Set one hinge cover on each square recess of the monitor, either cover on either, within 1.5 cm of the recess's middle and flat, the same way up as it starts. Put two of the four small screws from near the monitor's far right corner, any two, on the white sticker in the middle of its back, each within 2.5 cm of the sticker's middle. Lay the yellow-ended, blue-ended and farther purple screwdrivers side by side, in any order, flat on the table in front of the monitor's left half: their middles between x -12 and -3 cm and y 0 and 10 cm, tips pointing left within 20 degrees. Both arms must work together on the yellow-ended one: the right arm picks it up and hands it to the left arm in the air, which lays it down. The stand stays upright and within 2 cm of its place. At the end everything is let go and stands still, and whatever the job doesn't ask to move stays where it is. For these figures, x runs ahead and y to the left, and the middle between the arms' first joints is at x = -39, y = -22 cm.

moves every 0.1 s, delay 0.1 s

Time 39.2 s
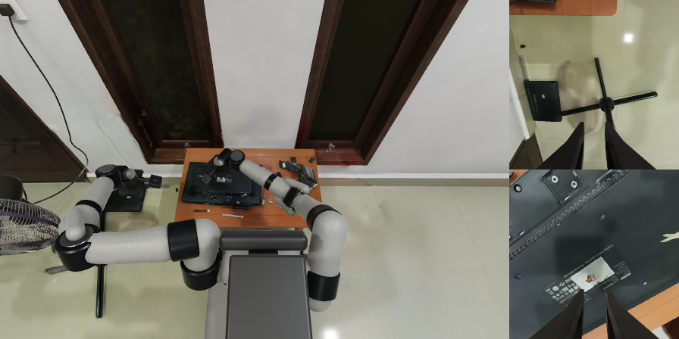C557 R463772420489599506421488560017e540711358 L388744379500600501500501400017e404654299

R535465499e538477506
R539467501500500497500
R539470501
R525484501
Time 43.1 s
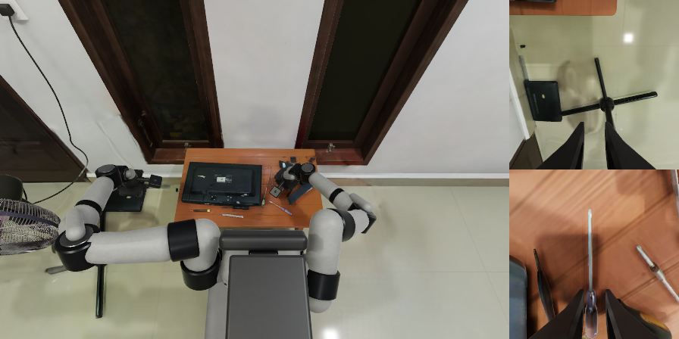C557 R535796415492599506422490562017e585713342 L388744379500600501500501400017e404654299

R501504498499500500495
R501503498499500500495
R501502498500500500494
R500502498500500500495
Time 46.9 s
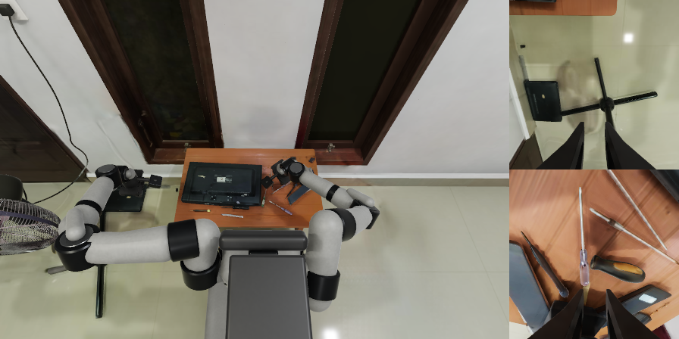C557 R534783420508598517443490581018e586708343 L388744379500600501500501400017e404654299

R506508500500500498500
R505507501
R506508501500500498500
R506508501501500498500
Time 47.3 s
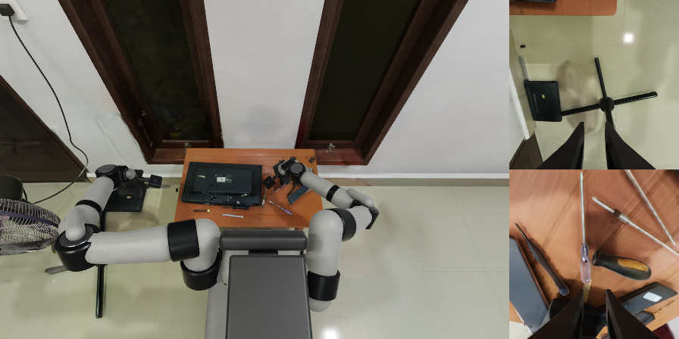C557 R537785421510598518443491582018e586708343 L388744379500600501500501400017e404654299

R505506502
R505507500500500498500
R505507500
R503506500
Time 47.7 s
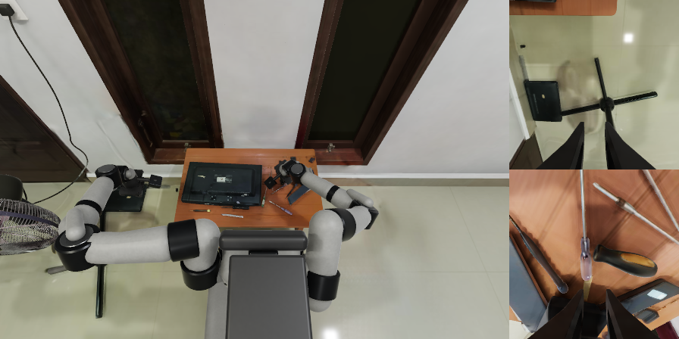C557 R538786422512597519443491582018e585708343 L388744379500600501500501400017e404654299

R504506500500499499500
R504505500501499498500
R504505500
R505506499
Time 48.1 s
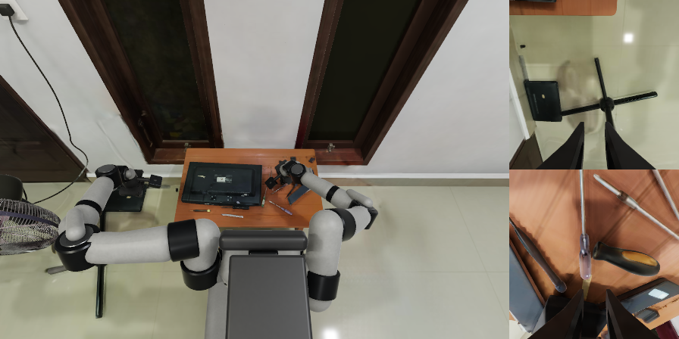C557 R539787423513597521442490581018e585709343 L388744379500600501500501400017e404654299

R505506499500500498500
R504506500
R504506500
R504505500500500499500
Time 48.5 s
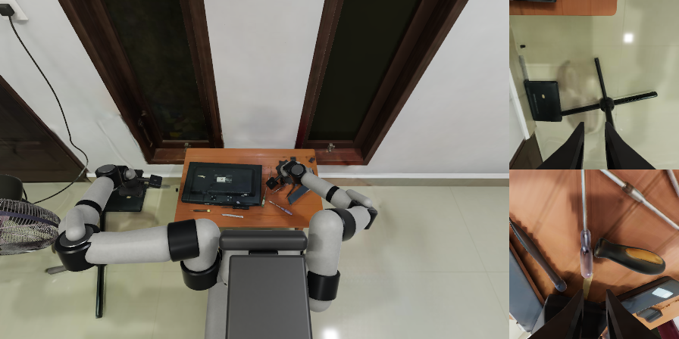C557 R541788424514597521442491581018e585709343 L388744379500600501500501400017e404654299

R504505500
R503504500
R502504499
R501503498
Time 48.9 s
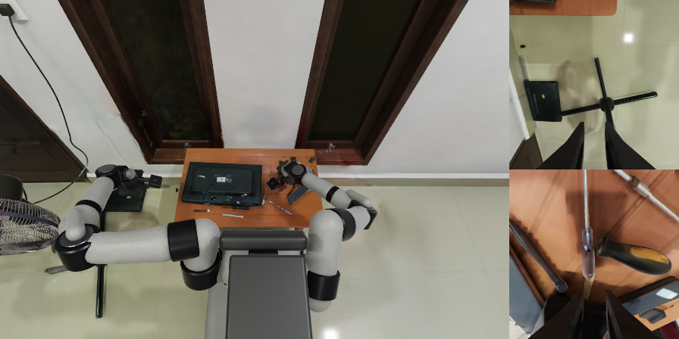C557 R542789424514597521442491581018e585709343 L388744379500600501500501400017e404654299

R501503498
R501503498
R500503498
R501503498
R501502499
R501502499
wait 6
R498500497
R496500495
R496499495
R497502497
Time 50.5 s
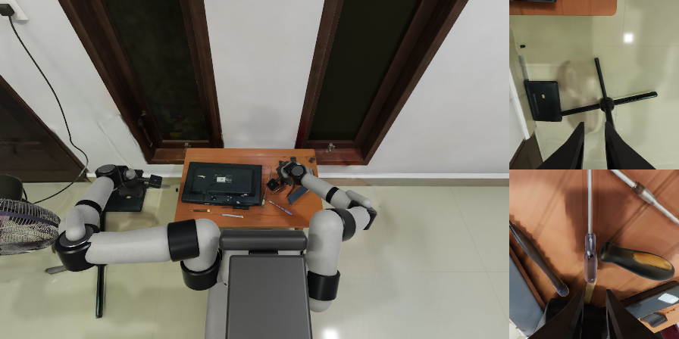C557 R541790423514597521441491581018e585710343 L388744379500600501500501400017e404654299

R499504498
R500506498
R501506499
R500505499
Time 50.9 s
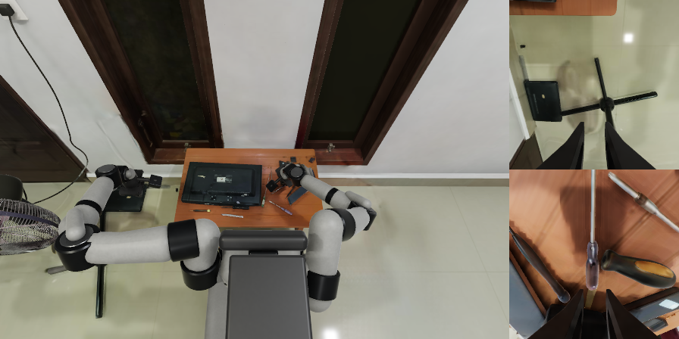C557 R541792422514597521441491581018e584710343 L388744379500600501500501400017e404654299

R499504499
R500504500
R501505500
R501505500
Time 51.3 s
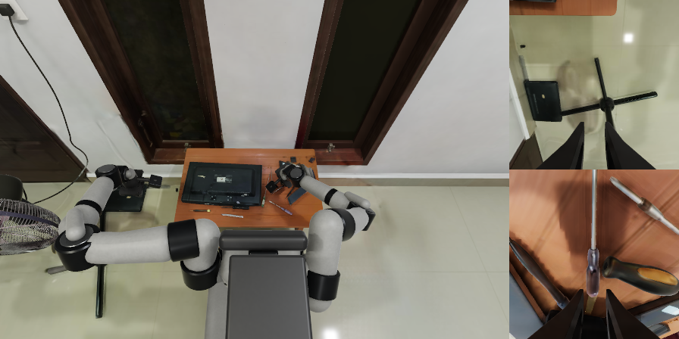C557 R541793422514597521441491581018e584711343 L388744379500600501500501400017e404654299

R500505500
R500505500
R500503500
R500503500
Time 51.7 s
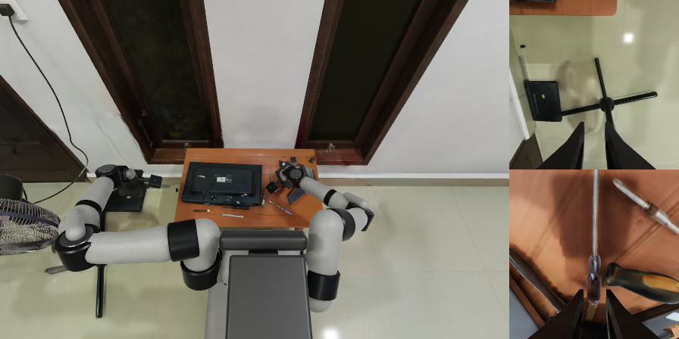C557 R541795422515597521442491581018e583712343 L388744379500600501500501400017e404654299

R500503500
R500504500
R500503500
R500502500501500499494
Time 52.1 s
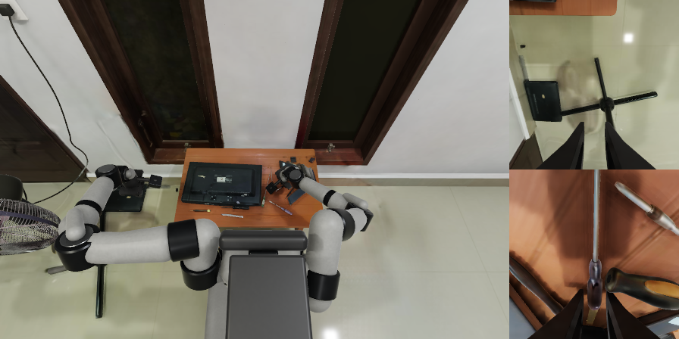C557 R541796422515597521442491581018e583713343 L388744379500600501500501400017e404654299

R500500500501500499494
R499500499500500500490
R500500500500501500492
R500500500500501500493
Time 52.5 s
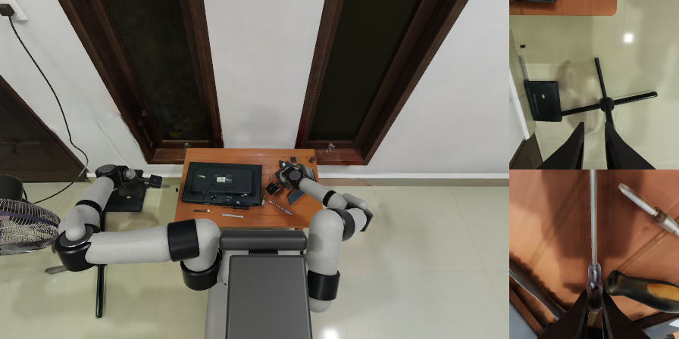C557 R541797422515596522441491580010e583713343 L388744379500600501500501400017e404654299

R500500500500501500495
R500500500500501500495
R501500500500501500504
hold
hold
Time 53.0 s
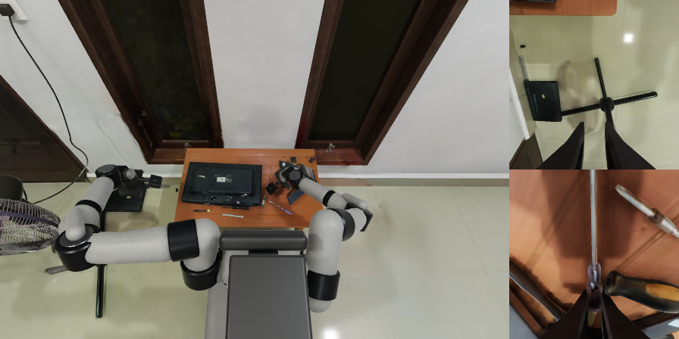C557 R540796422515596522441491581010e583713343 L388744379500600501500501400017e404654299

hold
R500490497
R499481495
R489469491499502500500
R486461490499505500500
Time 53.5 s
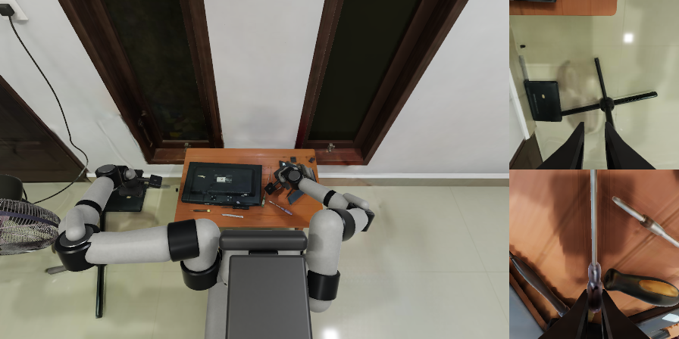C557 R539791420516596521443491582010e584711343 L388744379500600501500501400017e404654299

R476457487499506500500
R473458484498506500500
R470460483498506500500
R468460484499507500500
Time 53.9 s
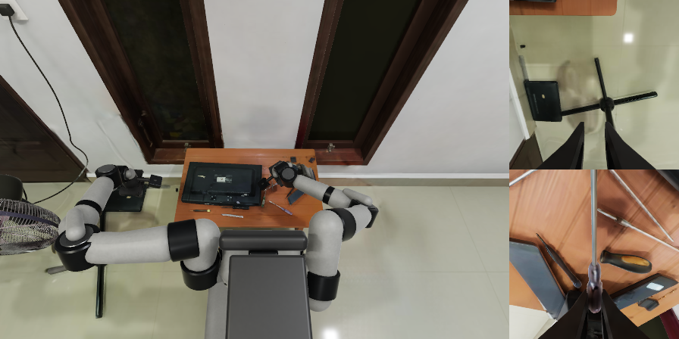C557 R529774413519597517453494588010e583704346 L388744379500600501500501400017e404654299

R463461484499506500500e483474519
R463460485499506500500e480468521
R466460488500506500500
R467463488500506500500
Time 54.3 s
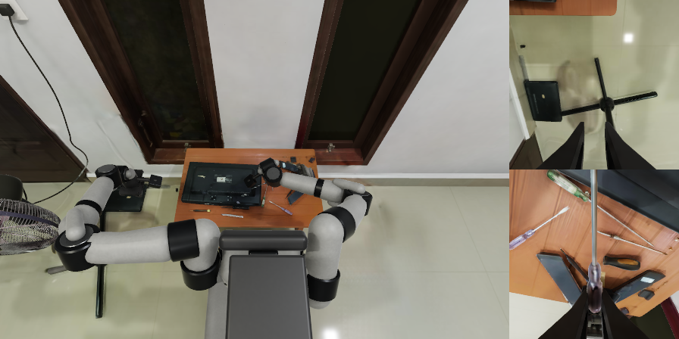C557 R517761408520597514462494592010e578698351 L388744379500600501500501400017e404654299

R478480489
R490491496e494488505
R500497499e500491501
R502498501
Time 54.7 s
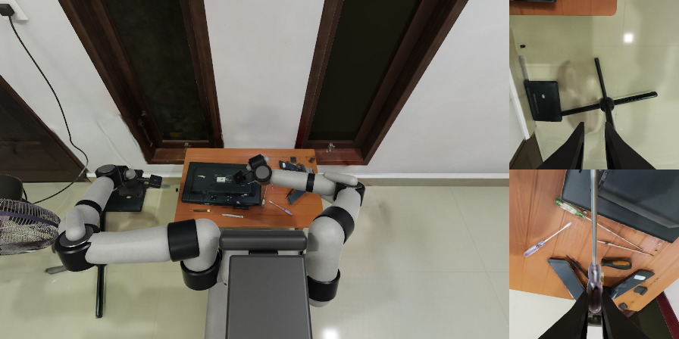C557 R510756405520597513463496593010e573694354 L388744379500600501500501400017e404654299

R502499501
R502499501
R501499501
R501499501
R501499501
R501498502
R501498502
hold
R496504500500500501500e498503501
R482517497499502505500e490513503
R462534492497504511500e478528505
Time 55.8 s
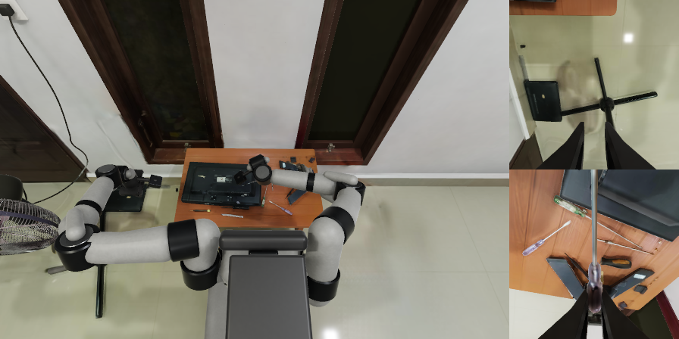C557 R510758407519597514466493594010e570696355 L388744379500600501500501400017e404654299

R440548482495505515500e466541505
R428554474494507517500e457548501
R421552466493509517500e450549496
R419546460493511515500e446546491
